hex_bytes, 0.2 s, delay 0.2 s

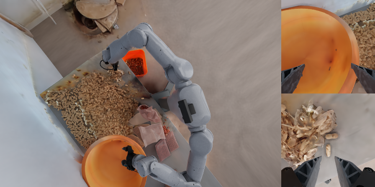R -211 1206 301, 0 100 0, -15 0 99, 23. L -107 948 -364, -57 81 -12, -18 1 98, 83. Camera 1255, 0 100 4, 100 0 0

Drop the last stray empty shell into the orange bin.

8007F97F9800800800B58800800800800800800000
